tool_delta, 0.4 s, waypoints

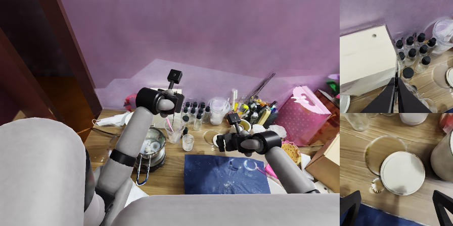R 248 612 429, -14 80 59, 98 2 21, 88. L 21 450 512, 31 62 72, 91 1 -41, 4. Base. Camera 686, 0 71 70, 100 1 0

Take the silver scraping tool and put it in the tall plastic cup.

R501501506497496502501 L490497509500497501496 B500500500
